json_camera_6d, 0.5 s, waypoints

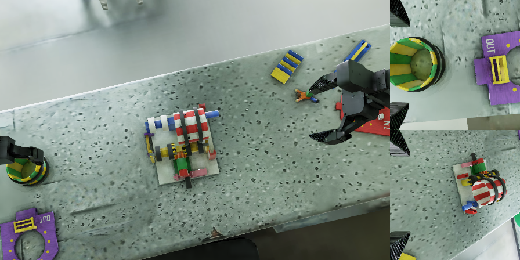R 268 -34 860, -57 21 79, 9 -94 32, 105. L -457 89 948, 0 31 95, -99 10 -3, 105. Camera 1018, 0 -31 -95
{"right": {"position": [0.268, -0.034, 0.860], "rotation": [-0.819, -0.247, -0.518, 0.085, -0.945, 0.316], "gripper": 0.105}, "left": {"position": [-0.457, 0.089, 0.948], "rotation": [0.102, 0.946, -0.307, -0.995, 0.096, -0.033], "gripper": 0.105}}

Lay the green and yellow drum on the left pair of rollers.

{"right": {"position": [0.268, -0.034, 0.860], "rotation": [-0.819, -0.247, -0.518, 0.086, -0.945, 0.315], "gripper": 0.105}, "left": {"position": [-0.455, 0.101, 0.987], "rotation": [0.102, 0.946, -0.308, -0.995, 0.097, -0.031], "gripper": 0.105}}
